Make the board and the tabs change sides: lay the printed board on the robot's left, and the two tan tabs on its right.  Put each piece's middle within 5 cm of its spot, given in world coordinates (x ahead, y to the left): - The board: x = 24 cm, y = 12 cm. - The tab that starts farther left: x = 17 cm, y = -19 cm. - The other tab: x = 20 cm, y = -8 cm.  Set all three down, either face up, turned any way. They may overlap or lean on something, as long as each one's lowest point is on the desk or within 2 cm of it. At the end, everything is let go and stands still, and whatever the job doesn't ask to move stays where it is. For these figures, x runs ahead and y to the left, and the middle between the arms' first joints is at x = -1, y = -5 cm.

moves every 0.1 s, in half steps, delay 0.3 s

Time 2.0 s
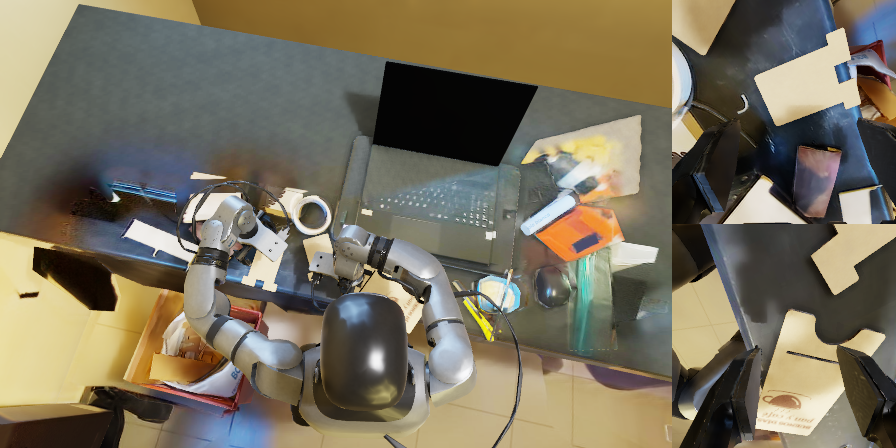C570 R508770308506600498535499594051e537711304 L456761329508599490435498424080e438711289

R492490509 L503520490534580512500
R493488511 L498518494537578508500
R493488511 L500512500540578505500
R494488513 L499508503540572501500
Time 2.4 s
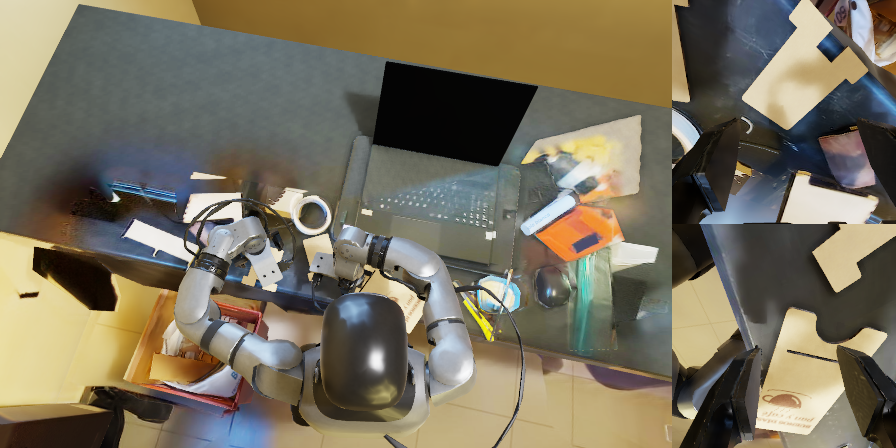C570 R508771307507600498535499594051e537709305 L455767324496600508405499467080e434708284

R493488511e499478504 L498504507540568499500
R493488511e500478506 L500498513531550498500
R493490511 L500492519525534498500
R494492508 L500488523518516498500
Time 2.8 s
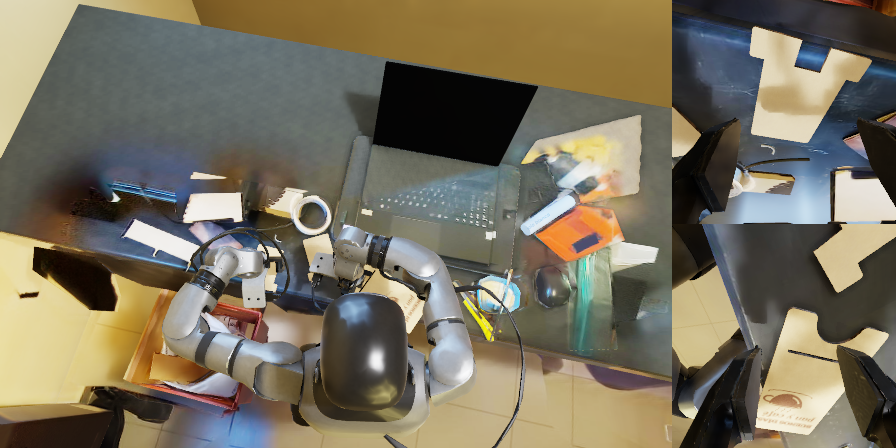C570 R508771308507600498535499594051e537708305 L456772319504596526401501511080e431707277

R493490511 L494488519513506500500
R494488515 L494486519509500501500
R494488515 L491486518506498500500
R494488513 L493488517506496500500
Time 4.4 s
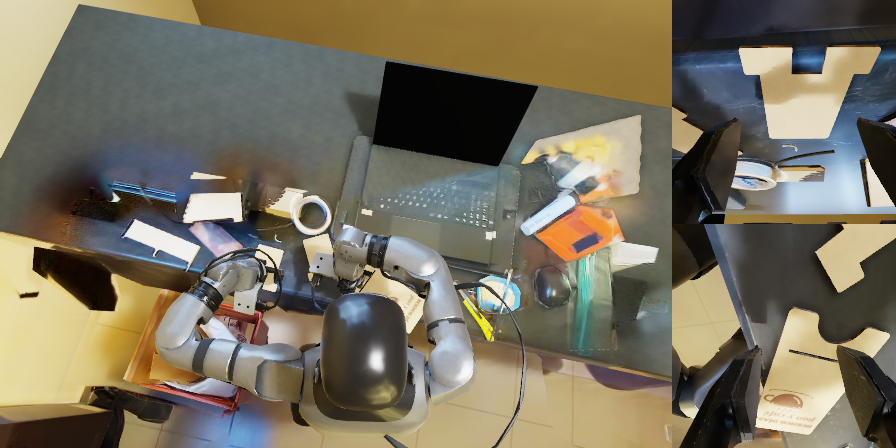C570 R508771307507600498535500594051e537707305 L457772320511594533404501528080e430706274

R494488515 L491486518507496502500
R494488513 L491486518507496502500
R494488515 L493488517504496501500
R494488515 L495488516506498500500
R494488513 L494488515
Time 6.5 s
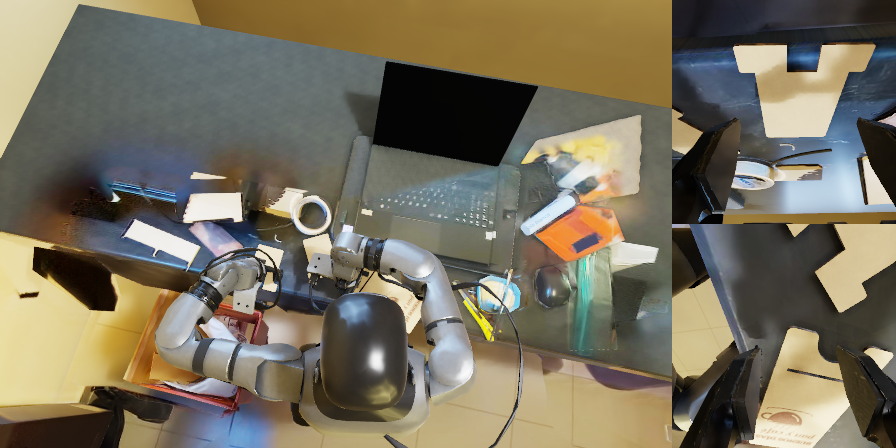C570 R506775308505600499534500594051e535709304 L456772320510594533404500527080e430706274

R496506514 L493488515504496501500
R496506514 L493488515504496501500
R500500500500500500500 L493488515504496501500
L494490513
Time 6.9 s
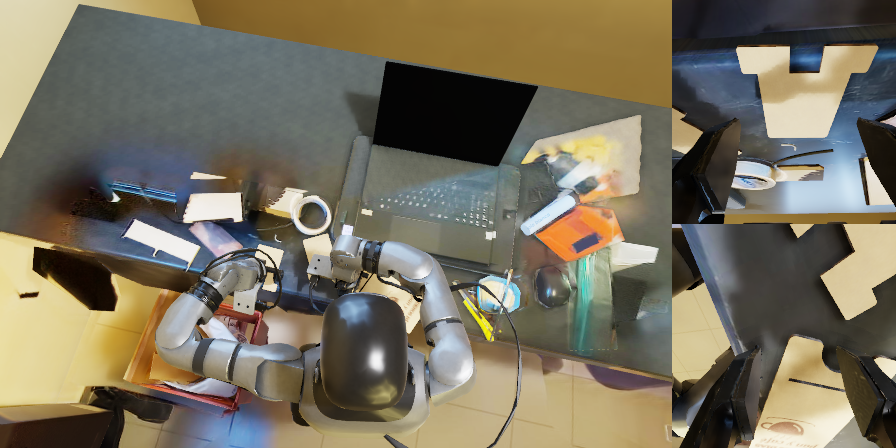C570 R506777308505600498534500594050e535710304 L456772320510594534404500527080e430705274

R500498500 L494490515506496500500
R501496502 L496490512
R501494502 L497494510
R499494503 L498494507
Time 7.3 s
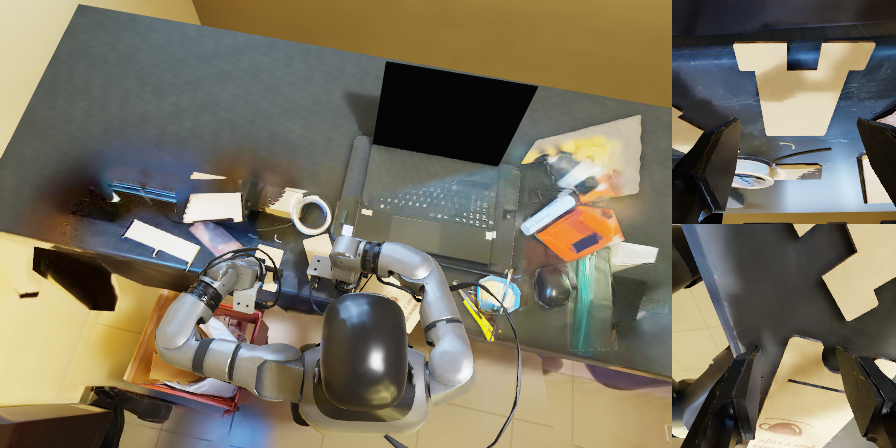C570 R506777308505600499533499595050e535710304 L456772321510593535404500527080e430705274

R499498503 L498496505
R499500503 L498496505
R497500503498502501460 L498496505
R499500503498502501460 L498494505
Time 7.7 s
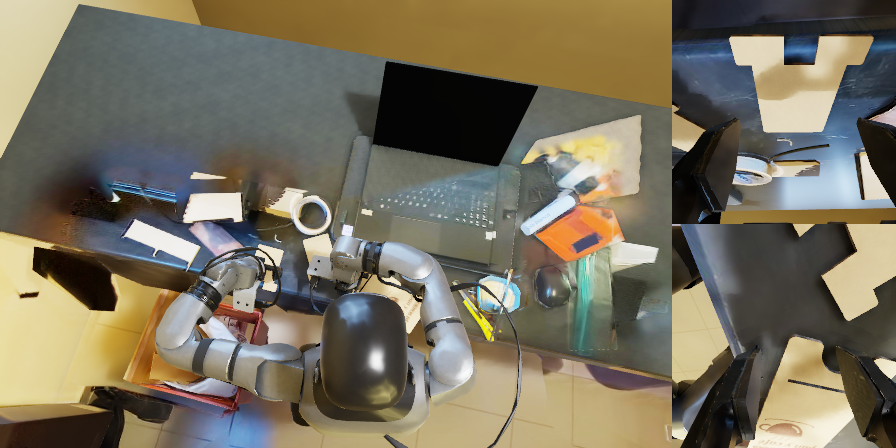C570 R506777308505600500533499594050e535710304 L456771321509593535404500526080e430705274

R498500501498502501464 L498494505
R497500499498502501475 L499496504
R497500499498502501475 L499498504
R497500499498502501475 L499498504
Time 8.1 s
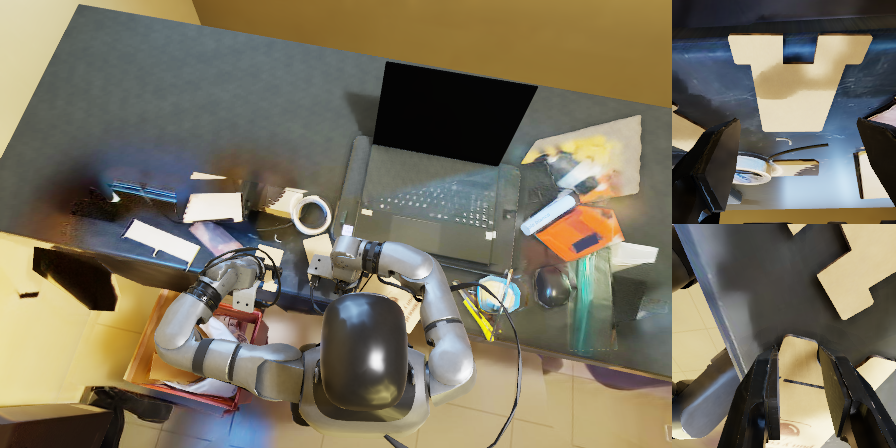C570 R507777308505600500533498594026e535710304 L456771321509593536403500526080e430705274

R497466499 L499498504
R497434499 L499498504
R494438500 L499498504
R489460504 L499498504
R491484505 L499498504
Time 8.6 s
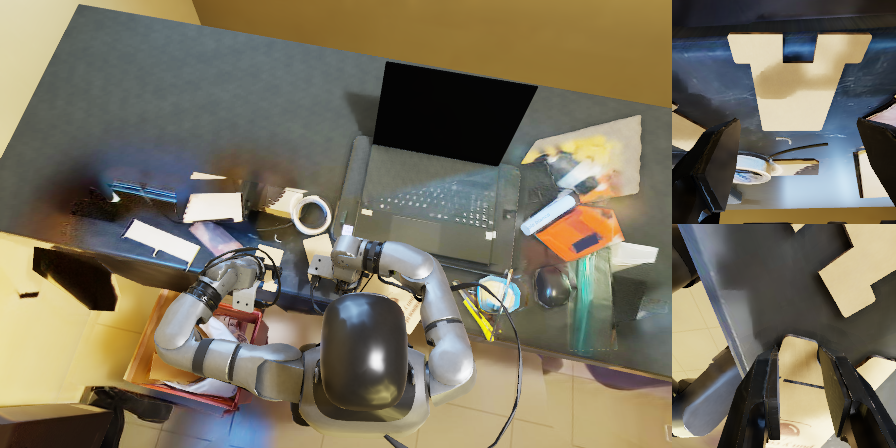C570 R507776308506600499534499594026e535709304 L456771321509593536403500526080e430705274

R492486509 L499498504
R493486511 L501498502
R493486511
R493486511
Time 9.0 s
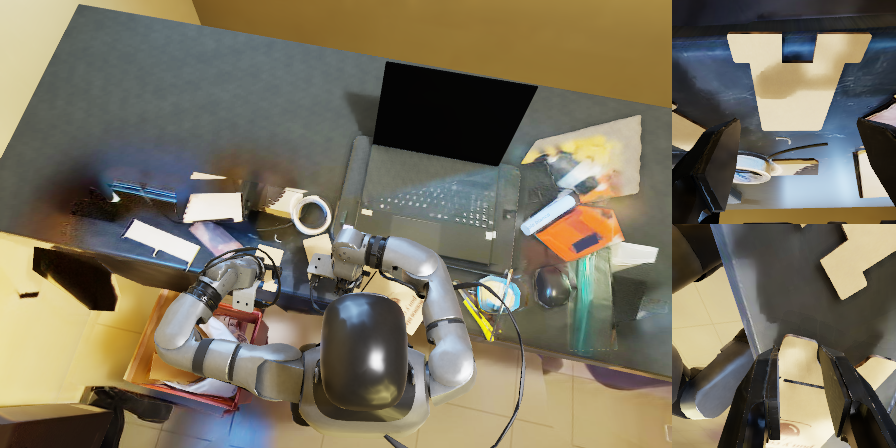C570 R507771307505600497533501594026e536707305 L455771322509593536403500526080e430705274

R493488511
R493488511
R493488511
R493488511
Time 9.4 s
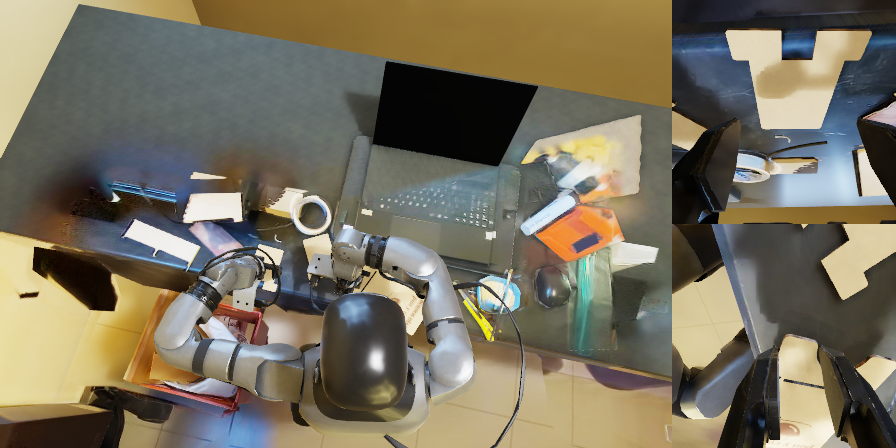C570 R507771307506600497533501594026e536707305 L456771322509593536403500526080e430705274

R493488511
R493488511
R493488511
R493488511
R493488511
R493488511
R493488511
R493488511
R493488511
R494488513
R494488513
R494488513
R494488513
R494488513
R494488513 L500504500
R495490510 L501510502498502501500
R498494507 L503514501
R498494505 L501518502498504501500
R498494505 L499518498
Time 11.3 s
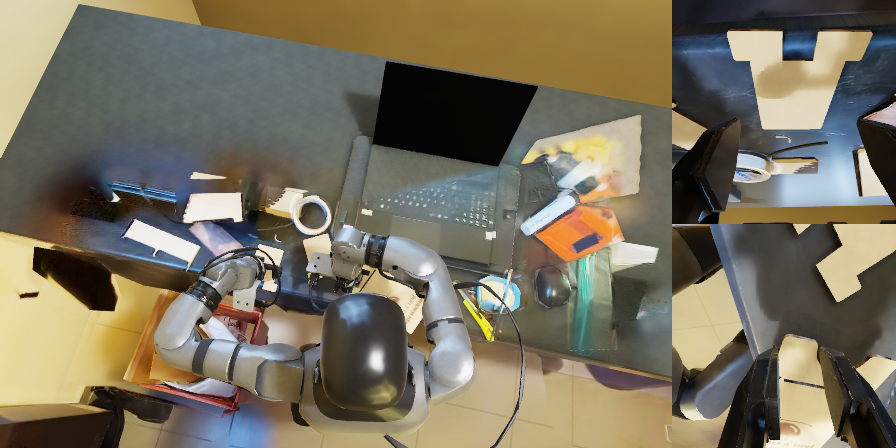C570 R506770307505600498534500594026e536706305 L456771322510593536403500526080e430706274

R498494505 L499520498
R497496503 L499520498
R497496503 L500518500
R497496503 L500518500
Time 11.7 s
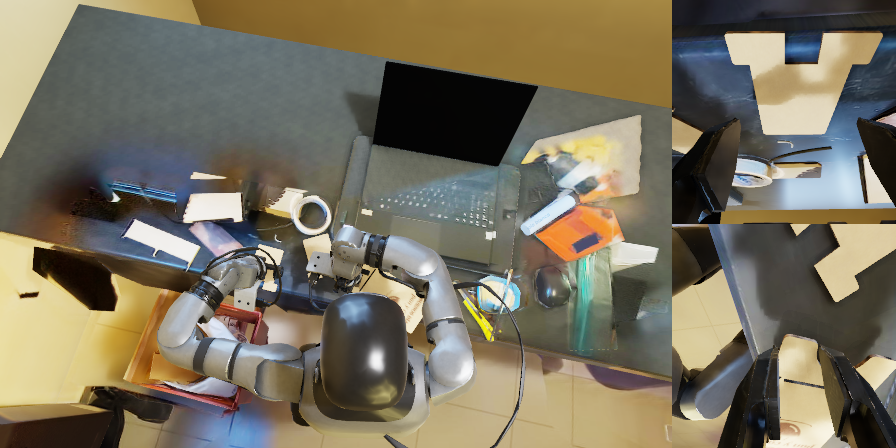C570 R506770308505600498534500594026e536706305 L456774322510593535404500527080e430707274

R499496504 L500520500
R497496503 L500518500
R497496503 L499518498
R497496503 L499520498
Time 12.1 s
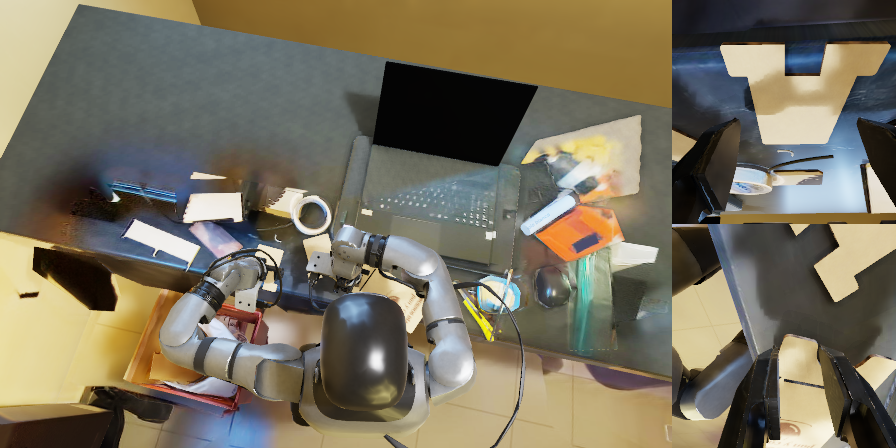C570 R506770308505600498534500594026e536706305 L456776322510593536404500527080e430709275

R497496503 L499520498
R497496503 L500518500
R497496503 L500500500500500500500
R497496503 L500500500
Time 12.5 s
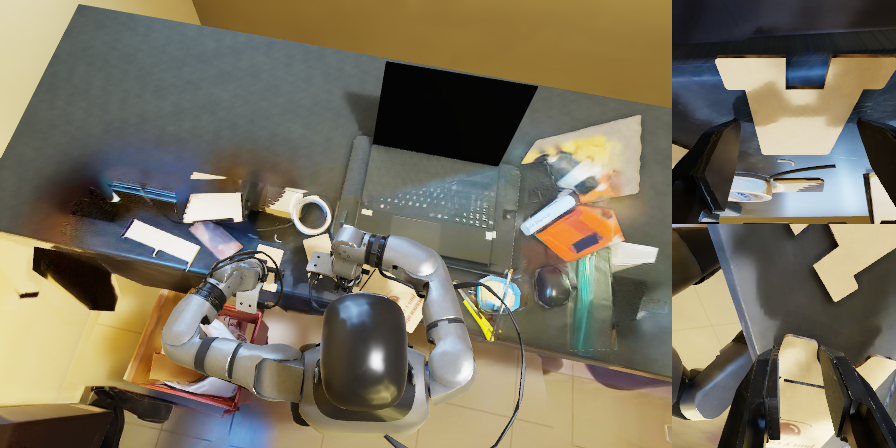C570 R506770308505600498534500594026e536706305 L456778322510593536404500527080e431710275

R497496503
R497496503
R497496503 L504506499
R497496503 L502508499
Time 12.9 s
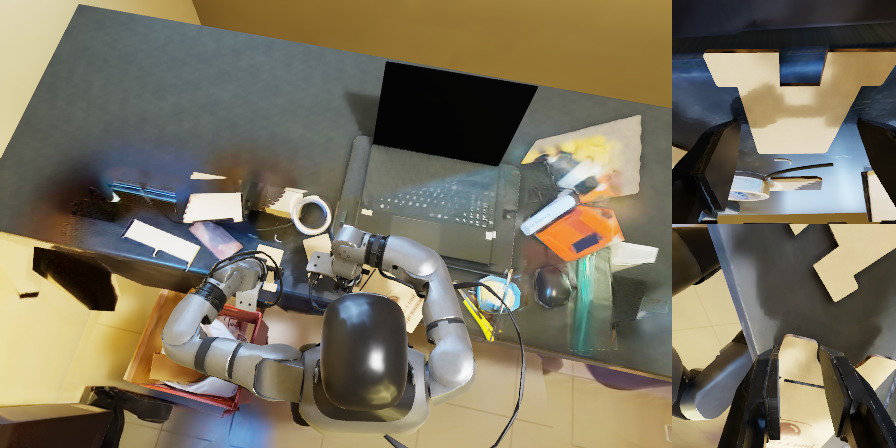C570 R506770308505600498534500594026e536706305 L455779323509592537404499526080e431710275

R497496503 L501508497500500500460
R497496503 L501506497500502500460
R497496503 L504506494500502500460
R497496503 L504506492498502501460
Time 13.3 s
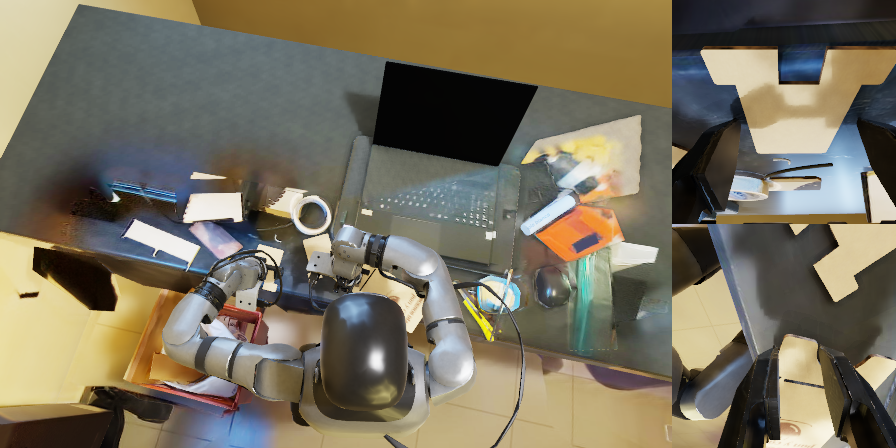C570 R506770308505600498534500594026e536706305 L455779324509592537403500526067e431711275

R497496503 L504506492498502501460
R498496505 L502508493498502501460
R497496503 L502474493
R497496503 L502440493
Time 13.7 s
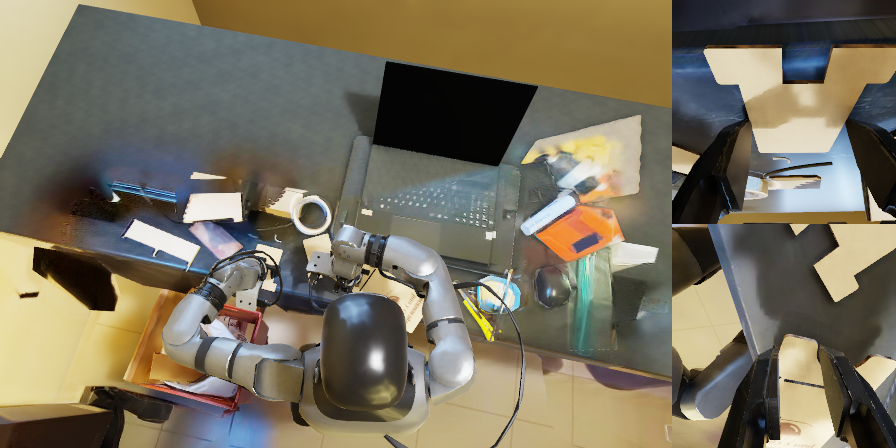C570 R506770308505600498534500594026e536706305 L456779324510592538403499526064e431710275

R497496503 L506448494
R497496503 L508474497
R497496503 L508498497
R497496503
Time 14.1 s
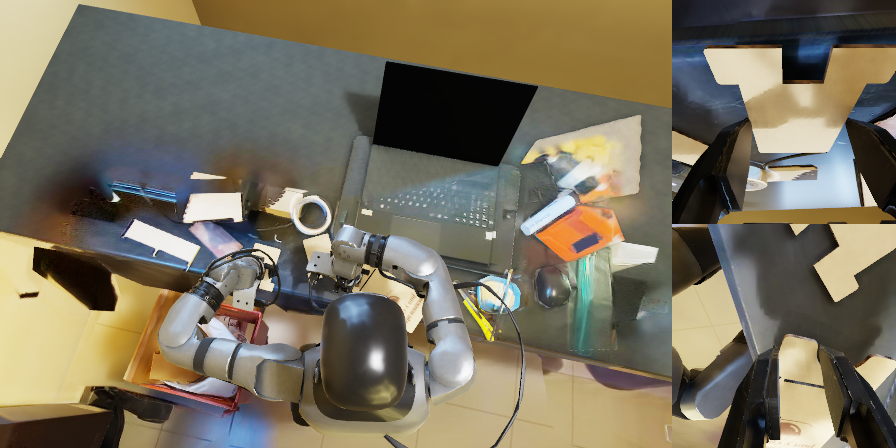C570 R506770308505600498534500594026e536706305 L455772323509592538404498526064e430707274

R497496503
R497496503
R497496503
R497496503
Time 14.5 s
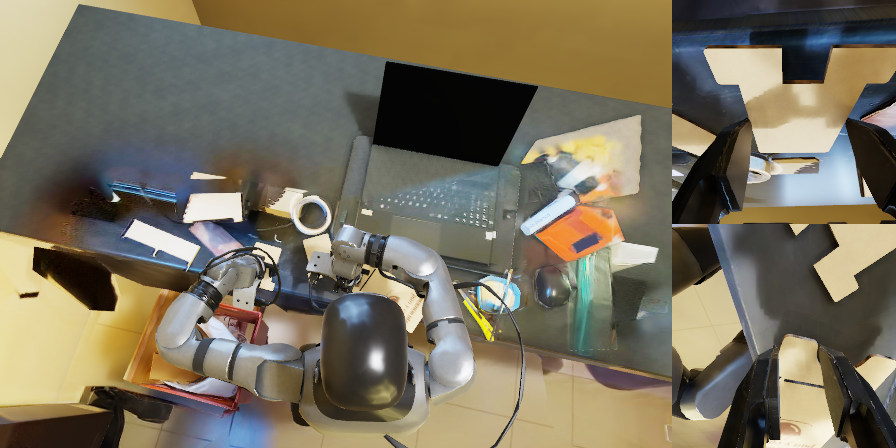C570 R506770308505600498534500594026e536706305 L456771323510592537404499527064e430706274

R496496501
R497496503
R497496503
R497496503
R497496503
R497496503
R497496503
R497496503
R497496503
R497496503
R497496503
R499496503
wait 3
R509488501
R518478502
R541458503500494500490
R558442503500490500490
R569446504498472501490e570456506
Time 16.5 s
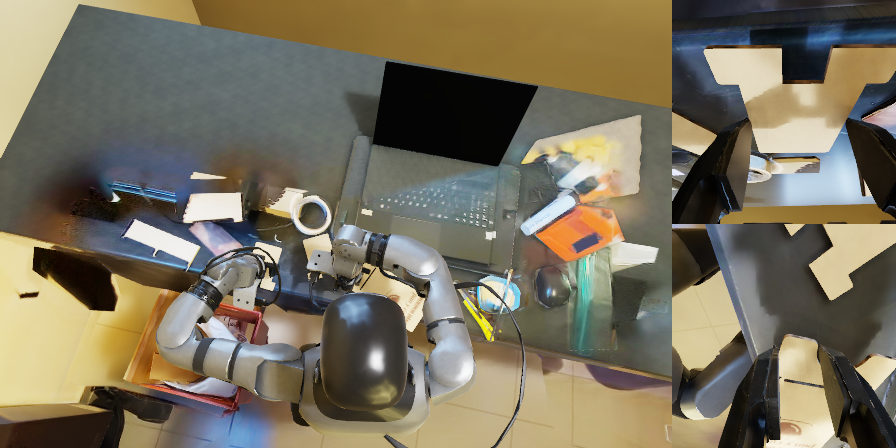C570 R507768309505600499535500594026e538705305 L456771323510592537404499527064e430706274

R571456503498456501490e569458497
R573476509504438499490
R573488515506430500490
R568498513504422501490 L512498498
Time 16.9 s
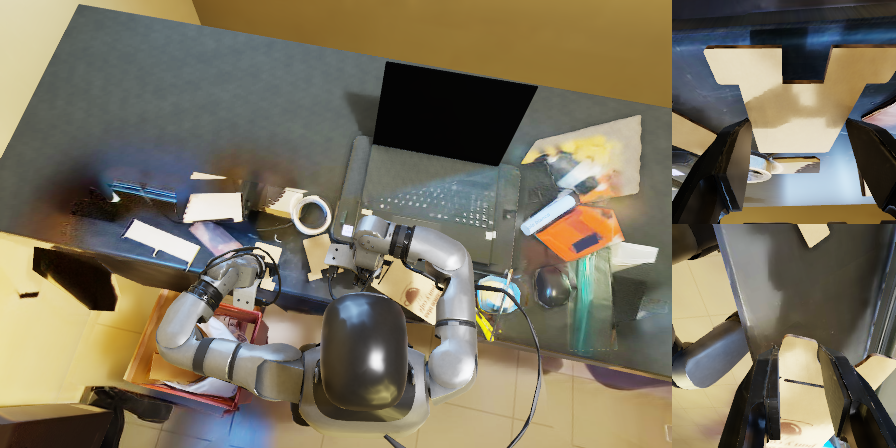C570 R520759310504600497523502597026e550697306 L456771323510592537404499527064e430706274

R568504506500420500490 L526496495
R573506504499420498490 L563492487
R573506504499420498490 L591490481
R573506504499418498490 L621488475499504498490
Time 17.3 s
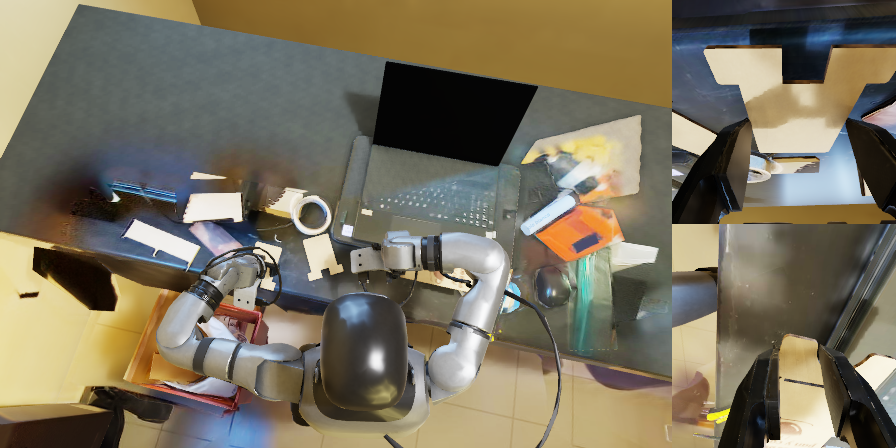C570 R533756313504600502489498599026e561688303 L457771323509592537404499526064e430707275

R573506502497418497490 L629488470
R578504505499418496490 L636488466496504499490
R578502507499418496490 L630488466
R580502506499420496490 L633494463496502501490
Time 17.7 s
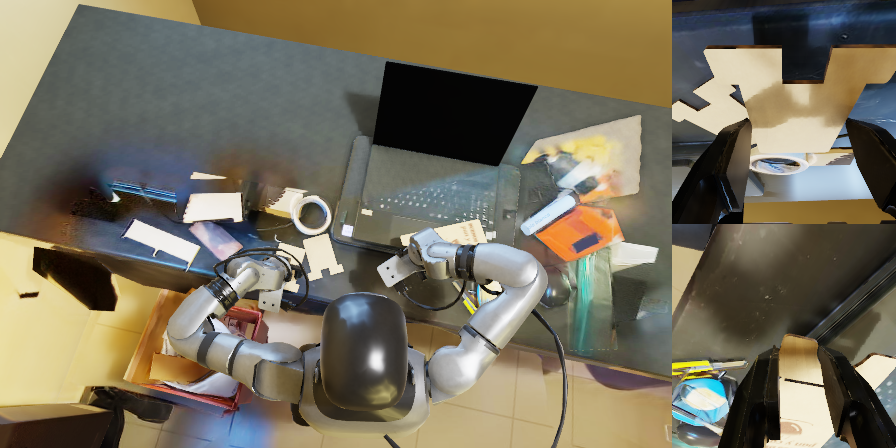C570 R547756316501600504442497582026e573682294 L477769321511592539404499529064e435714281

R580502504499420496490 L627500463
R582502506499422496490 L626506465497502503490
R585504502496424495490 L625508470e617516546
R582504499496430495490e508518497 L622514473500500506490e619498539
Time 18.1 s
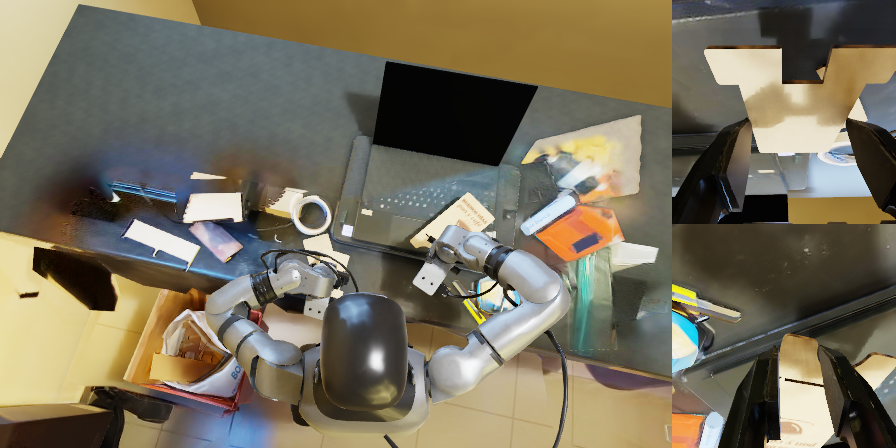C570 R560755320499600506412496547026e579681288 L502767315513592537405501531064e450725292

R582502497496436495490e508518499 L621518471500500506490
R561500500498452494490 L614530469
R548496505500468494490 L601534480
R529500498498484494490 L576542488e580486492
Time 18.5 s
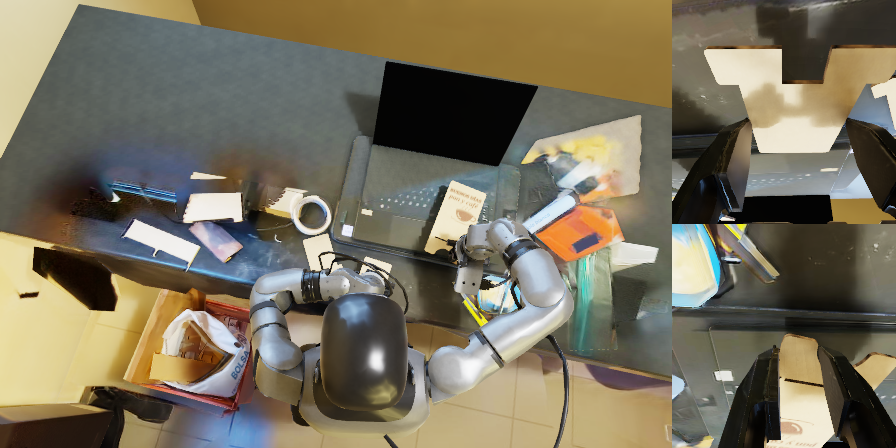C570 R571755322495600505400495505026e580682287 L526768310513593535406501533064e471728298

R518502498496494495490 L561544492e563484491
R511504496 L530542496
R510504499 L522534490
R511504496 L511520494
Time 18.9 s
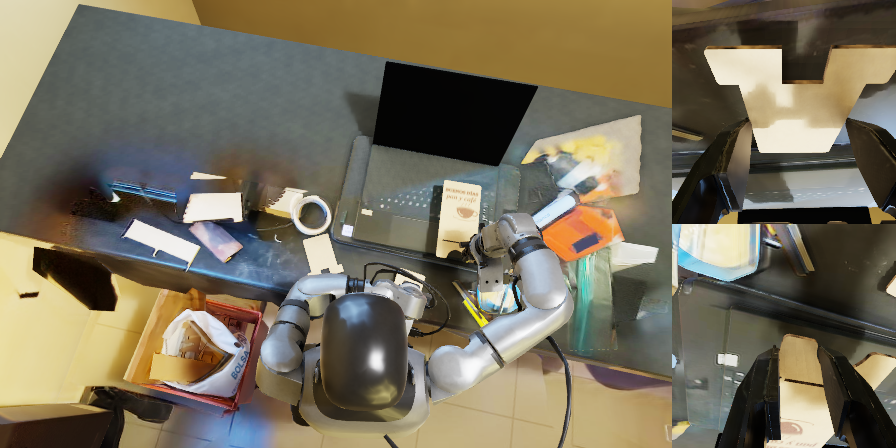C570 R575754324496600505400497491026e581683287 L541774307511592537405498532064e487728297

R509504497 L509512495
R509504497 L507506496501504497517
R509504497 L504504494500504500517
R509504497 L504502492500504500515
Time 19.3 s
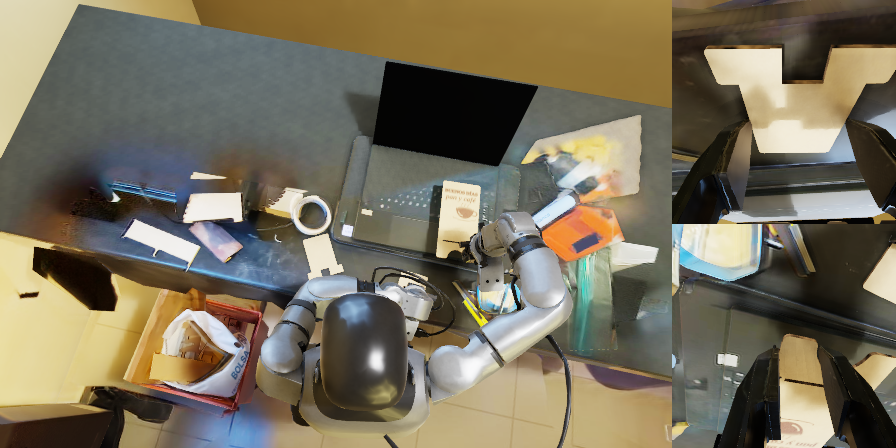C570 R575754324496600504401497490026e580683287 L543778307510593536405498531064e491727296

R509504497 L504502492
R509504497 L504502492
R507502496 L504502492
R505502496 L504502492
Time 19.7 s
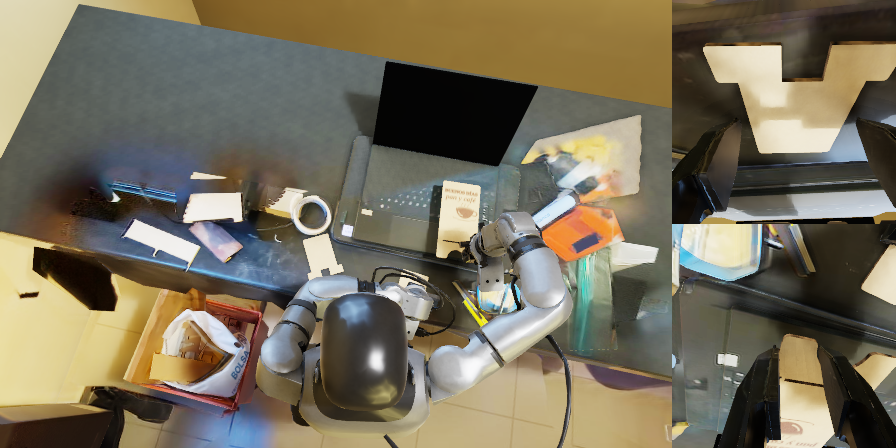C570 R576754324497600504401497490026e580683287 L544778307510593536405499531079e491727296

R503502497 L504502492
R503502497 L504502492
L504502492
R504502499 L504502492
L504502492
L504502492
L504502492
L504502492
L500492494
L498482494
L479466501500498500500
